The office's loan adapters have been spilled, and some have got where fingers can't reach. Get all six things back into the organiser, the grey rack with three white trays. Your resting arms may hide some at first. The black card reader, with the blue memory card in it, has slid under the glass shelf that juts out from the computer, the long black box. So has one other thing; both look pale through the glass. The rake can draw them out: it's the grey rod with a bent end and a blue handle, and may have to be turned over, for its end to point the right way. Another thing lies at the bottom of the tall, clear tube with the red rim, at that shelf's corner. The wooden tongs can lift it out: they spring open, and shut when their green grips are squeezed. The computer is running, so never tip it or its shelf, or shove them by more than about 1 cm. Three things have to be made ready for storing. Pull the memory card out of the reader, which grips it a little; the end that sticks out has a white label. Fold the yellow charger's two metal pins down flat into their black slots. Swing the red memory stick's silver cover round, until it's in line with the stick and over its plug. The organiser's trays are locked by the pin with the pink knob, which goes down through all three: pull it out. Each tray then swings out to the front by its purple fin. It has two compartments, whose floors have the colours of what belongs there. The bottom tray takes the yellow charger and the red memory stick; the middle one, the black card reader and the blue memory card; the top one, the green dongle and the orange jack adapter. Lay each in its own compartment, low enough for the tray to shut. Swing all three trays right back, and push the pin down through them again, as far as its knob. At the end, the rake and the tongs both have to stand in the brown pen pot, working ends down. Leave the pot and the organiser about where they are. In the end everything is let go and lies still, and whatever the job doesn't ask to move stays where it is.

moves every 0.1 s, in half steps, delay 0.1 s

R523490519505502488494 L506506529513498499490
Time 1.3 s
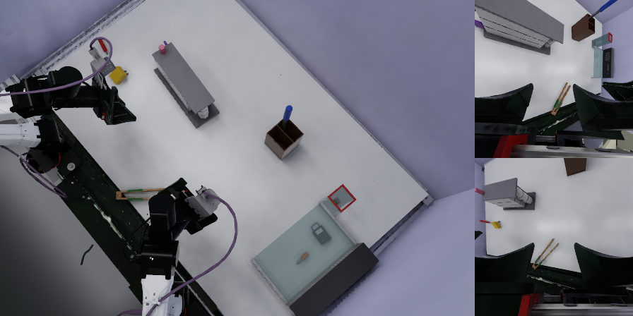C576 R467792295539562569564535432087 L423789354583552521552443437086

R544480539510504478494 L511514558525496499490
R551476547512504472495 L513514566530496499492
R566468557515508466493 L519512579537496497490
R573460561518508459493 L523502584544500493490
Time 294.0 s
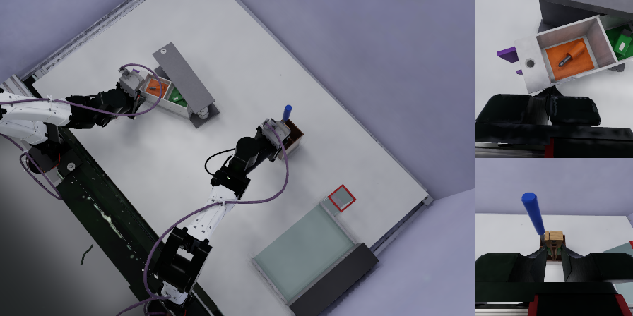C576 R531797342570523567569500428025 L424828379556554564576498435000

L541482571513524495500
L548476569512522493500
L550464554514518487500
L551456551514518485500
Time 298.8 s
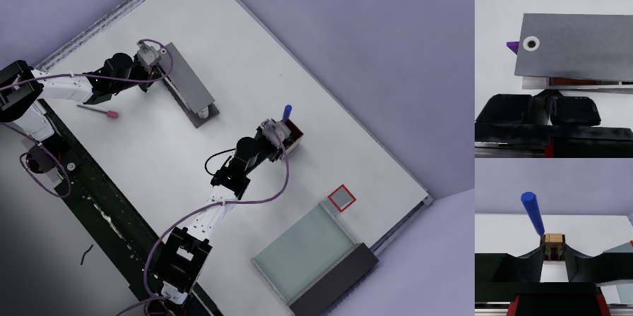C576 R531797342570523567569500428038 L436828399569549554562499422000

R500500500500500500489 L496454498
R500500500500500500492 L494456497
R498500501500500500511 L494468497
R500500500500500500511 L494480497
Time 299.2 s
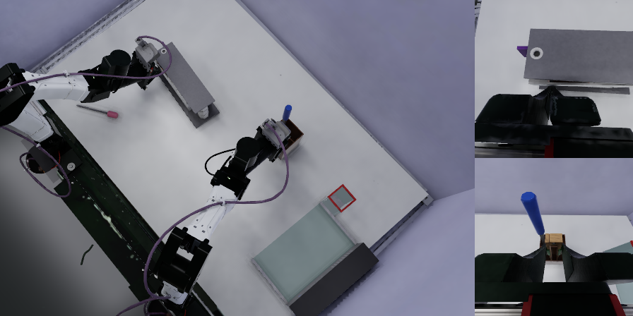C576 R531797342570523567569500428032 L436822399569547554562499422000

R500500500500500500508 L494490497
L494494497
L494492497
L494494497
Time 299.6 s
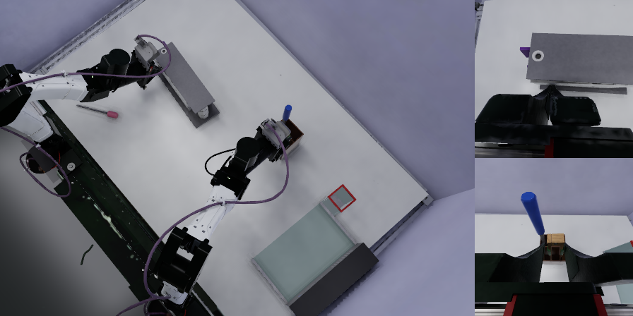C576 R531797342570523567569500428040 L436821399569547554562499422000

L494486497
L494482497
L494474497
L494472497
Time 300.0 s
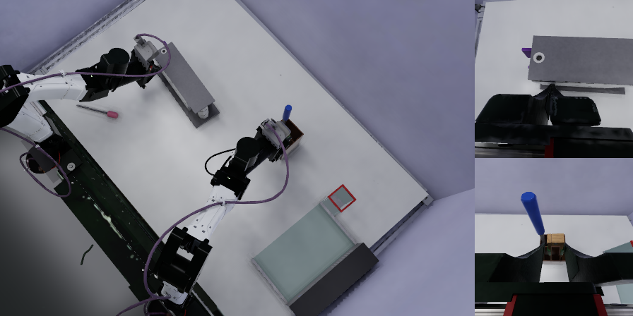C576 R531797342570523567569500428040 L436819399569547554562499422000

R498500501500500500516 L494472497
R500500500500500500516 L494474497
R500502500500500500512 L494474497
L494474497
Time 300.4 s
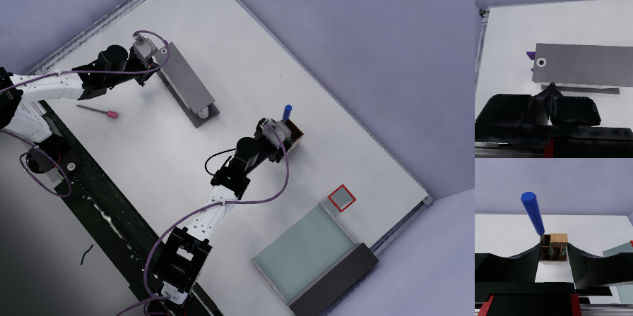C576 R531797342570523567569500428055 L436815400569547554562499422000

L494482497
L494490497
R487498489 L494496497
R472494477 L494500497
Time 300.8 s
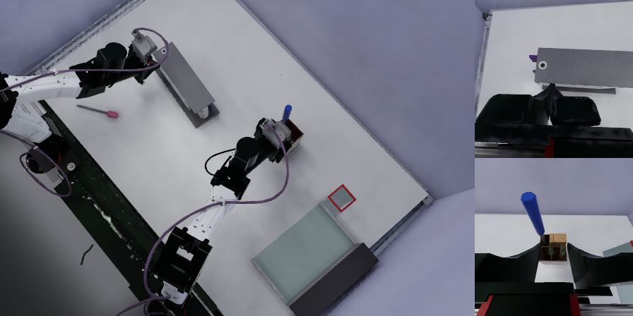C576 R531798342570523567569500428055 L436813400569547555562499422000

R462488467 L479500484
R457460463 L463504473
R449420460511502496500 L448508463
R440402457513502495500 L436524454497500506500
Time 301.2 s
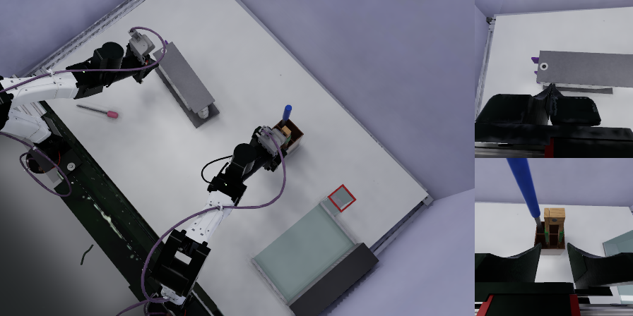C576 R527803336569528566569498428055 L435808399571544556562499422000

R444412456510502497500 L435546445490506527514
R451432457505504497500 L441560442485510546511
R465458465 L442572437482516559515
R474476471 L441576435479520568505
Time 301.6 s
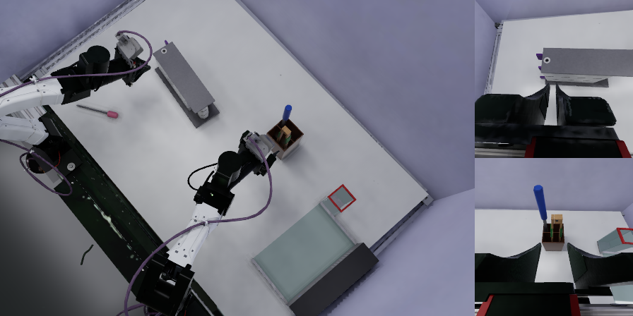C576 R519791331570523568570501428055 L429805394570546554560503420012

R478482478 L437576432482524568508
R483478482 L430576432480524569505
R484474484 L425578431481526571507
R485470486 L424574429480526569505
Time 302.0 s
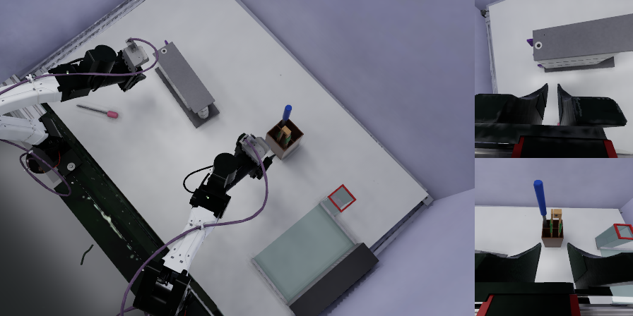C576 R517792329570525567569500428055 L425808388563563546550513414020

R487472486 L422572430480528569507
R488474488 L418572432480528569505
R489476490 L417572433480530572507
R490476492 L415570434480532572505
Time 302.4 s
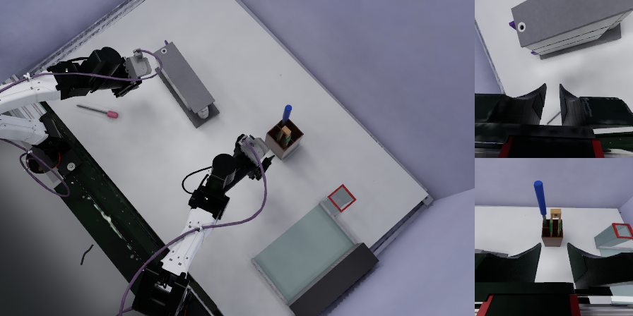C576 R517791328570525567569499428055 L420810383554575537537518409028

R490476492 L413564435480532572507
R490474492506502499500 L411560436479532570500
R490474492506502499500 L411554439479532570510
R491474493505502497500 L409552440479532570507
